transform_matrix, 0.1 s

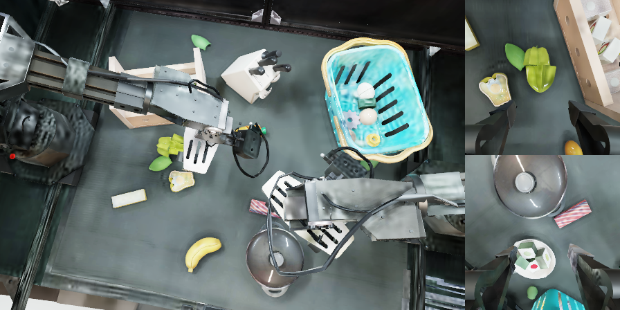R -94 -117 157, -3 -11 -99, 58 80 -11, 58. L 40 120 95, 5 29 -96, 100 -3 4, 63. Camera -128 -4 720, 24 4 -97, 17 -99 0
right matrix: -0.811 0.584 -0.029 -0.094 0.584 0.805 -0.110 -0.117 -0.041 -0.107 -0.993 0.157; gripper: 0.058
left matrix: 0.021 0.999 0.047 0.040 0.957 -0.034 0.289 0.120 0.290 0.039 -0.956 0.095; gripper: 0.063

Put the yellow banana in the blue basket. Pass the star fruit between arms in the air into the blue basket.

right matrix: -0.820 0.564 -0.091 -0.128 0.569 0.822 -0.025 -0.051 0.061 -0.073 -0.995 0.133
left matrix: 0.031 0.999 0.015 0.044 0.950 -0.034 0.312 0.137 0.312 0.004 -0.950 0.079
